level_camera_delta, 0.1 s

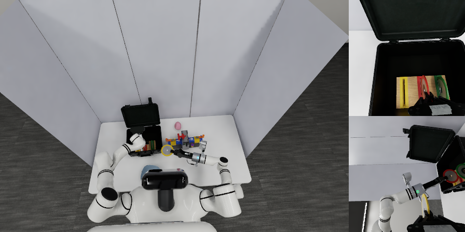R -34 1093 460, -97 0 25, 0 100 1, 3. L -253 1250 590, -6 93 37, 99 1 14, 3. Camera 1376, -1 83 56, 100 2 0

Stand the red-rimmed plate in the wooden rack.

R500500500500500500497 L501509500500500500497
